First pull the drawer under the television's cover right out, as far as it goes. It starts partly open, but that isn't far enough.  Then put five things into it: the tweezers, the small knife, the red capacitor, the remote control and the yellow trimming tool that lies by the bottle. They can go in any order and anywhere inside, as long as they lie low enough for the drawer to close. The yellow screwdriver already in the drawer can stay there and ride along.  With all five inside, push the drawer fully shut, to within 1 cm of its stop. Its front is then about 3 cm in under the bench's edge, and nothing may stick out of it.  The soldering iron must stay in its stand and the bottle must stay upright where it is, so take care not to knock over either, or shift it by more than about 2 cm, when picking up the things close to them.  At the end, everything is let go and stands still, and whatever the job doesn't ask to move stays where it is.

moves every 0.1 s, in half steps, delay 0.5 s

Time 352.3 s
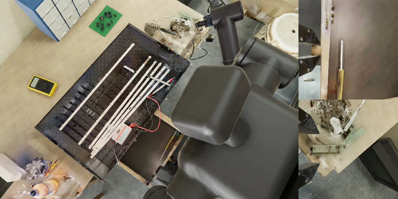C576 R574779431486591540595501531058e588708329 L530820246488585551553462576023e547689173

R495530522 L500500500500500500522
R491540527499496498500 L500500500500500500520
R488542530 L500500500500500500509
R489536522 Le484504493
R491526515 Le480504491
R493518511e506494513
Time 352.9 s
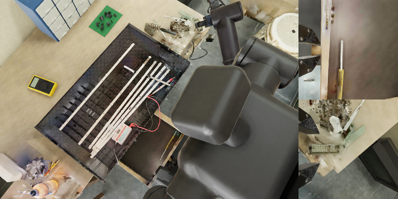C576 R574782432486591540595501531058e588708330 L530820246488585551553462576030e547689173

R493514511e508494514
R501506507502498499460
R501502502500500500460
R500500500500500500460
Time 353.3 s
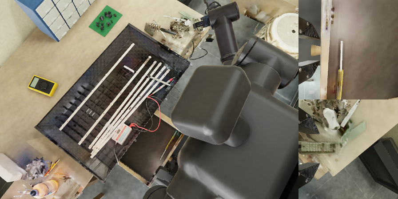C576 R573789436486591539595500533058e586707334 L530820246488585551552462576044e546690172

R500500500500500500469
R498500501500500500474
R498500501500500500474
R498500501500500500474
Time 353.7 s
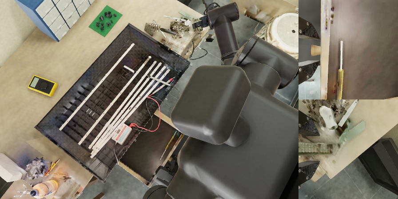C576 R572792438486591540595500533041e587706336 L530820246488585551553462576044e544690172

R502482496
R502464490
R506446482
R512440473
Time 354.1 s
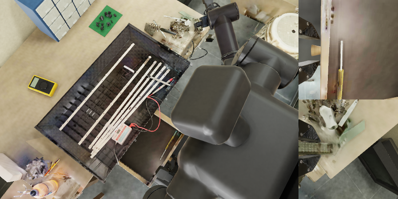C576 R572792438486591540595500533027e587706336 L530820246488585551553462576044e544690172

R512450477 Le488502494
R509464482 Le485504494
R504484489
R503494495e513498500
Re511498501
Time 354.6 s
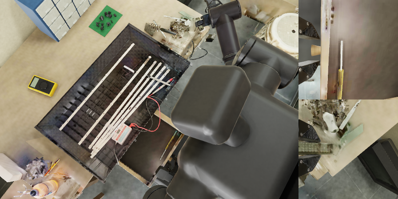C576 R573784435486591540595501533027e589707334 L530820246488585551553462576044e544690172

R507498502
hold
hold
hold
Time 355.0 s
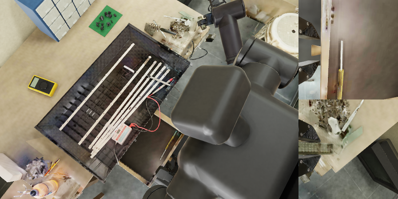C576 R574778432486591540595501533027e591707330 L530820246488585551553462576044e542690171

hold
hold
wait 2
R506498475500498500490 L502478486
R512496452500496500490 L503458472
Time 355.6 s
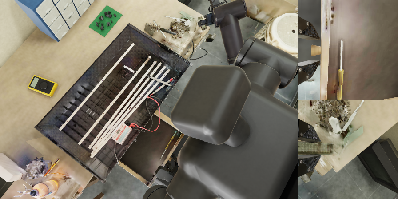C576 R575778432486591540595500532027e593707330 L530820246488585551553462576044e542690170

R523500410497488500490 L500430446498504501500
R532500387499482498490 L494410428496508501500
R537502368499476498490 L475400418494514502500
R531504360499474498490 L462400415495518504500
R526506356497470497490 L437408422494522505509
R513508353499468498490e597426391 L424414430491524505509e411404443
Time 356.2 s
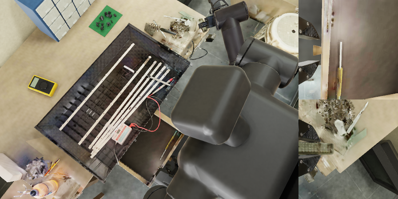C576 R575777426484590540594501535027e596707324 L529814243487585551553462576044e541685165

R503510354497464500490e597410404 L400424452494526512517e412418460
R505512353497462497490 L393432463498526517513
R487514356491462515490 L385446475499528521519
R480514357484462528490e571404464 L379452484496528524513
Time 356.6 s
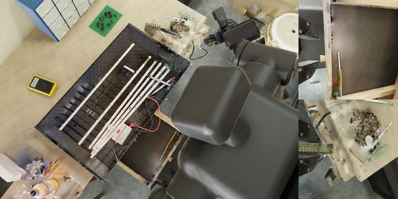C576 R580776402478590537586500551027e610703303 L522796228490586550560466572045e531668150

R490516362482462519490e566414496 L375456495493528523518
R483518360482458509490 L375460500492530522513
R465516361488458504490 L374462509492530522514e460480504
R461516365497458500490e540450527 L372462513491528520509e471492505
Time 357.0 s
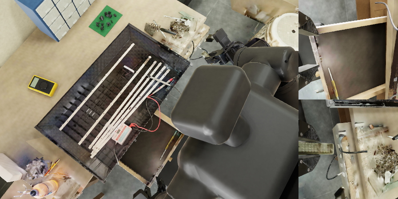C576 R577777375466589530570503571027e627688286 L501781219489587549575474562062e514653142

R452516364502458499490e538454538 L367458522491526520507
R451516362505458496490 L363454530489526522500
R441516365506460498490 L366456538488526520500
R432516370507460499490e507510541 L367456542489528519500
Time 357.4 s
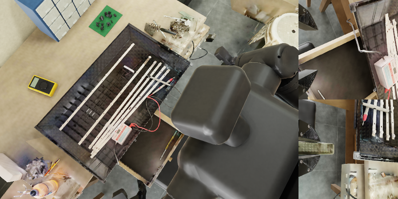C576 R571780349449586509546518587027e638673283 L475773218485587547588490546081e499645142

R424520376509462498490e497532544 L365460546490526516500e425510532
R419522380512462498490 L365464546488524514500e416506542
R403522388512468498490 L369466551488522504500
R399526396509470495490 L376474550485520494500
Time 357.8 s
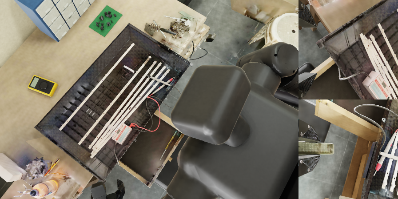C576 R563784324451587498520514597027e643667289 L450766221483589543596505529089e491645144

R382528413506474498490e422602514 L381482549484518490500
R372530426504476502490e407604518 L385488549484518487500
R383544460504482505490 L393496545486516486500
R400556480501490504490 L397500544488514489500
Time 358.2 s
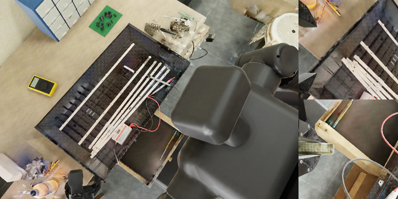C576 R550789301456589493494505600027e640674294 L426760229483591539598513511089e475645152

R435554499 L423504531491510495500
R453538499e452532520 L446504523494506499500
R479520499e477518519 L476506509
R489504506 L493504503
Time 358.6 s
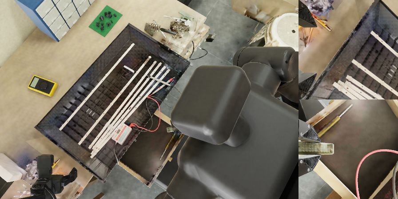C576 R530796285460591490477501597027e627692296 L404757238497595531600504498089e454642170

R497500503
hold
hold
R496498501
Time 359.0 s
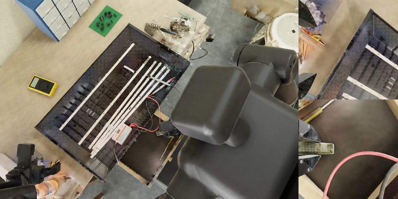C576 R519805283459591489474501597027e615701298 L389757244502597526600500492089e444642187

R496498501
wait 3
R497498500500500500518
R499498498500500500518
R499500498500500500516
R500500500500500500507
hold
hold
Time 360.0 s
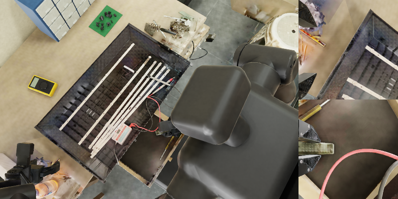C576 R518806283459591489474500597027e614701299 L389757244502597526600500492089e443642188

hold
hold
R512480503
R525462506
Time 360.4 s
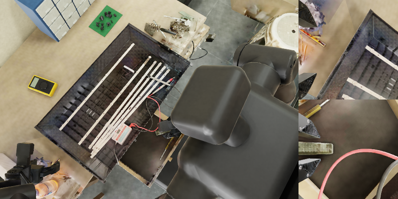C576 R518806283459591489474500596043e614701299 L389757244502597526600500492089e443642188

R564452510499496498500
R593448517500492497500
R620464532502484496500e588432565
R627478537502480496500e582422580
R624482562503476495500
R613478574503474495500
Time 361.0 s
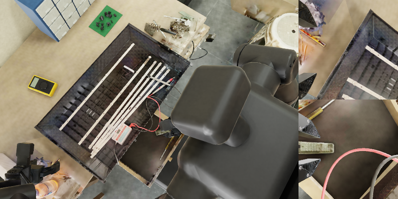C576 R521800284458590489473500596043e619698301 L389757244502597526600500492089e443642188

R587470599506470495500
R569462609506468495500
R538452621509466495496
R525448621508464494500
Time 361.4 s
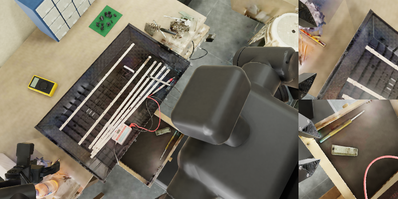C576 R542793291461591485462499593043e634685314 L389757244502597526600500492089e443642188

R505444624509464498495
R498446625509464498500
R492448622507462502500
R488448625507462505500e488452530
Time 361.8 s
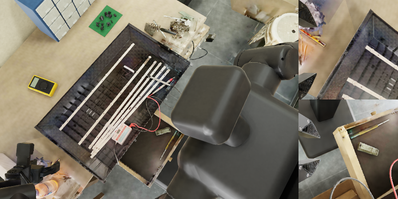C576 R557786309467592480444498583043e640669335 L389757244502597526600500492089e443642188

R488452625509466511500e501472507
R479454630511468517500
R477460631518472519500
R468460633525472521500
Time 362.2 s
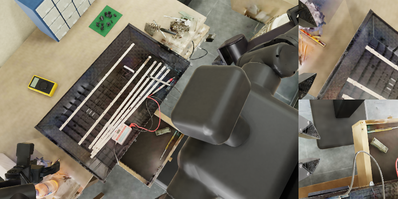C576 R557775332474593476424495565039e635654354 L389757244502597526600500492089e443642188

R460470629527474512500
R453478633530476502500
R445494621522476485500
R445510611513478474500
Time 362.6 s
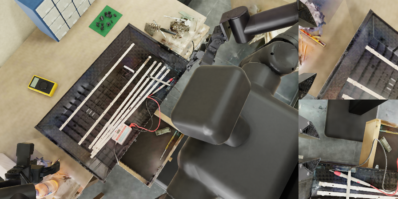C576 R553765356471592474411485543038e633648359 L389757244502597526600500492089e443642188

R444532593505478468500
R449548580499482467500
R459566561497486471500
R466576550498490478500e332560504
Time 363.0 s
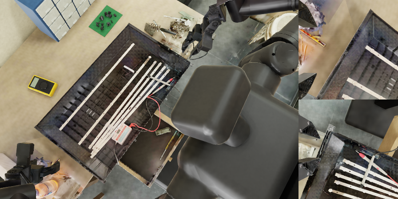C576 R546760380471594484406475522038e623645367 L389757244502597526600500492089e443642188

R486570521498494488500
R501560502
R512534493
R503512495
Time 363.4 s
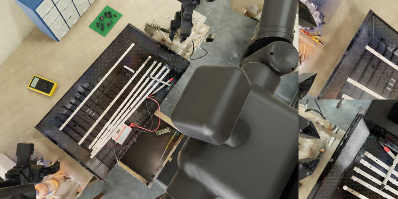C576 R534766398492598483401493510038e589641383 L389757244502597526600500492089e443642188

hold
hold
hold
hold
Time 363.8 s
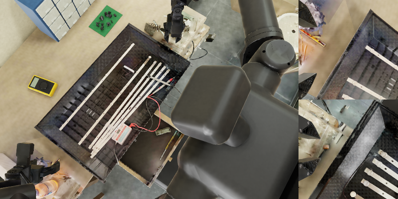C576 R531778402499598483400500506038e569649383 L389757244502597526600500492089e443642188

hold
R499520493500502500494
R502540486500502500494
R505556481
R505560483
R504548486
R505534491
R502520496
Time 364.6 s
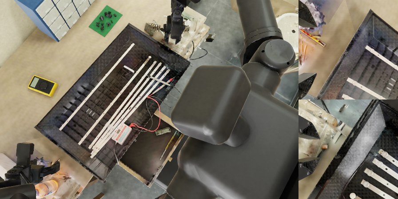C576 R531781401498598482400500507036e568652382 L389757244502597526600500492090e443642188

R500512497
R500508497
R500506497
R500506497
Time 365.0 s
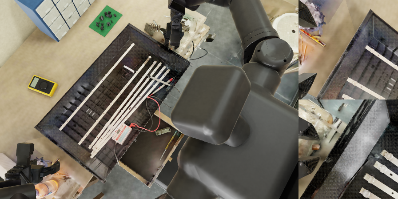C576 R531790399499598482400500507033e565659380 L389757244502597526600500492090e443642188

R499504498
R499504498500500500468
R499502498500500500468
R499500498500498500476
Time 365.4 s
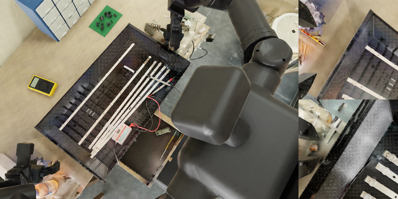C576 R532793399499598482400500507033e563662379 L389757244502597526600500492090e443642188

R499498498501500502490
R500498500500500500490
R502498499500500500490
R504480505
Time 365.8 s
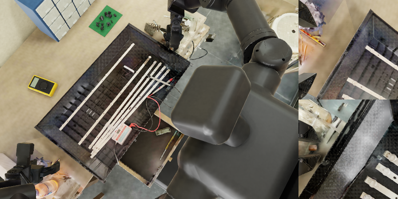C576 R532793398499598482400500507018e563662378 L389757244502597526600500492090e443642188

R504464505
R501442517
R499432518
R498440520
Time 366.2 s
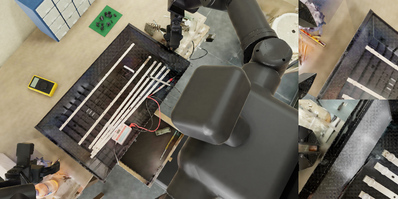C576 R531793398499598482400500507012e564661379 L389757244502597526600500492090e443642188

R497454515
R501476507
R502492506
R504500502
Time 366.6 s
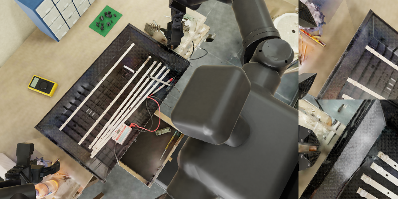C576 R532786398499598482400500506012e567655381 L389757244502597526600500492090e443642188

R505500503
R504500502
R504500502
R504500502
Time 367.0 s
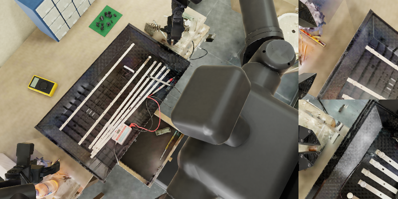C576 R531778400498598482400499507012e571649383 L389757244502597526600500492090e443642188

R504500502
R504500502
R503500503
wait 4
R513486482498502501490
R524470463498504501490
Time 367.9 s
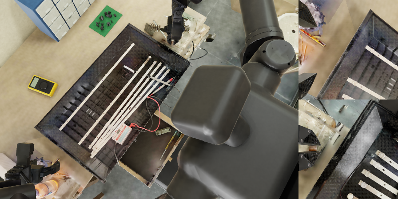C576 R532778401499598483400500507012e571648383 L389757244502597526600500492090e443642188

R538450436496514511490
R541436416496520521490
R547442393489528522490
R538450378482532522490
R534470373479536506490
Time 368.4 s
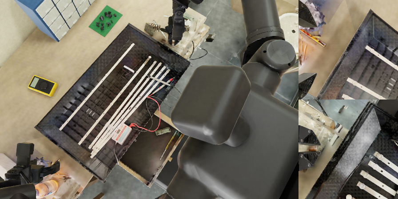C576 R534777399499598483400500507012e576647383 L389757244502597526600500492090e443642188

R533488368478540492490
R526498366481540492490
R531508363483542495490
R531518357482542499490
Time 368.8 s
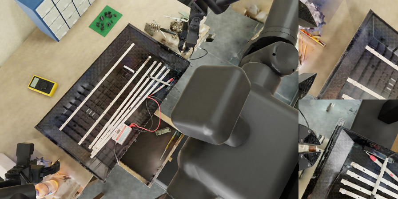C576 R545767381487597479403491522012e605641379 L389757244502597526600500492090e443642188

R530522355481542502490
R527528358483542504490e554532421
R520532356483542504490e551540413
R500536359481544505490
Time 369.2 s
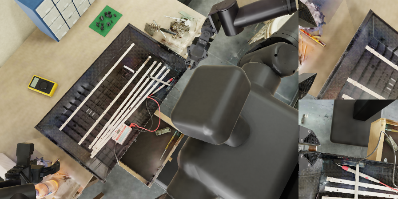C576 R552765356482594472413499549012e627648364 L389757244502597526600500492090e443642188

R488536364483540504490
R466540368484538505490
R448542375484536505490
R426546388485534504490
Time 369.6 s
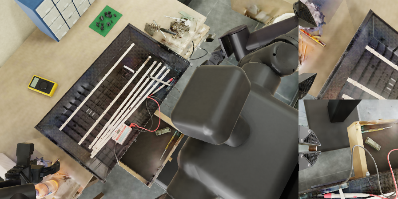C576 R557771329472591468431504572012e638653351 L389757244502597526600500492090e443642188

R411546399488532504490
R393544409489528506490
R392544413490526503490
R386548422493520503490
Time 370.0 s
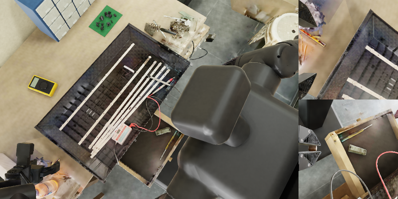C576 R554779303460586468454511588012e642666333 L389757244502597526600500492090e443642188

R387550426494516505490
R398556443497510503490
R408558453498506501490
R432546475
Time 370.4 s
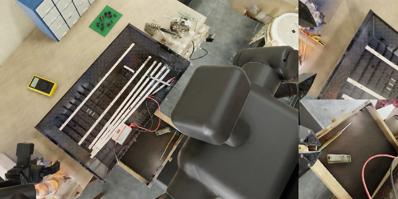C576 R538789283452583471473518595012e636683313 L389757244502597526600500492090e443642188

R452536488
R476520499e474518518
R488504502e489510522
R498500504
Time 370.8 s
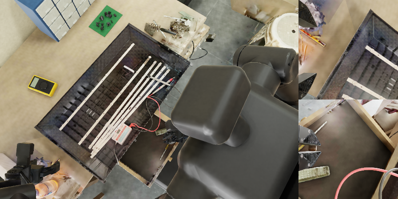C576 R518800269448581473482521596012e621697299 L389757244502597526600500492090e443642188

hold
R498500501500500500518
R498500501500500500518
R498500501500500500515
